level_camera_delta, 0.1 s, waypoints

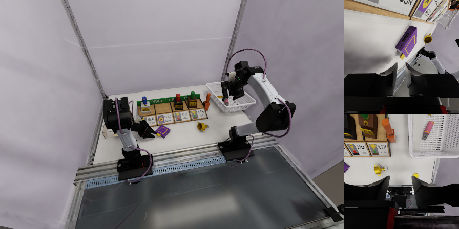R 361 527 725, -11 83 55, 98 0 20, 70. L -124 716 593, 72 61 33, 54 -79 30, 25. Camera 756, 0 68 74, 100 0 0

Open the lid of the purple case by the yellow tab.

R500500500500500500499 L503499502508502496499
